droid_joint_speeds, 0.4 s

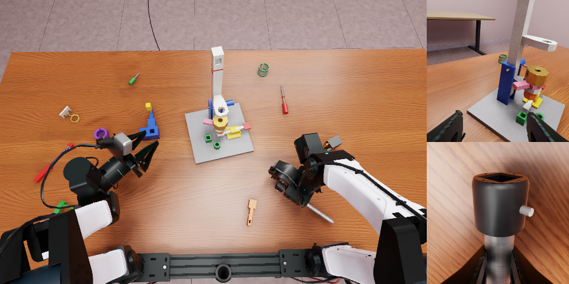R joints 7 86 39 -48 -5 -46, 191 -215 31, -9 7 -99, 79 -61 -11, 17. L joints 18 88 14 65 60 1, 320 200 173, 73 -68 -7, -67 -73 11, 48. Camera 58 35 795, 37 -1 -93, -2 -100 1

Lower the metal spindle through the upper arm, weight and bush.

[0.26, -0.16, 0.26, 0.25, -0.05, 0.20, 1.00, -0.37, -0.28, 0.38, -1.26, 0.19, 0.29, 0.48]
